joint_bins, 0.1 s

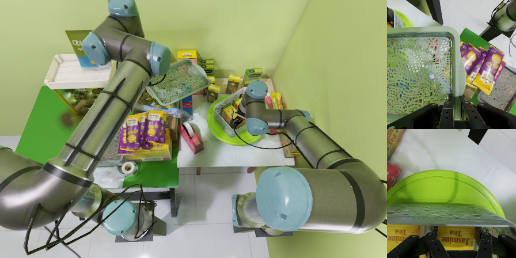R joints 85 -94 129 -131 -88 -39, 429 -198 115, 11 3 -99, -56 83 -4, 62. L joints 63 -93 86 -82 -90 -60, 473 213 382, 0 -1 -100, -54 84 0, 13. Camera -83 43 1013, 48 -1 -88, -3 -100 -1

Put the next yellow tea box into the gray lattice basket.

128 126 126 132 128 128 180 128 128 128 128 128 128 0
